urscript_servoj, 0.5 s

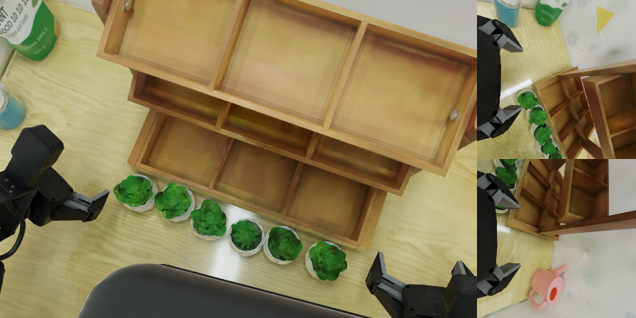R joints 57 -8 -3 -141 -6 29 5, 256 -224 146, 79 14 -59, 15 -99 -3, 107. L joints 46 12 15 -139 -14 44 -41, 256 291 121, 59 -27 -76, -46 -89 -4, 107. Camera 154 16 906, 22 6 -97, 26 -97 0
servoj([0.9900, -0.1480, -0.0523, -2.4612, -0.1134, 0.5053, 0.0853]) # right
rq_move(0) # right
servoj([0.8091, 0.2076, 0.2684, -2.4283, -0.2443, 0.7603, -0.7179]) # left
rq_move(0) # left

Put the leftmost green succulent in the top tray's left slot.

servoj([0.9752, 0.2713, 0.2216, -2.2673, -0.0428, 0.3158, -0.5590]) # left
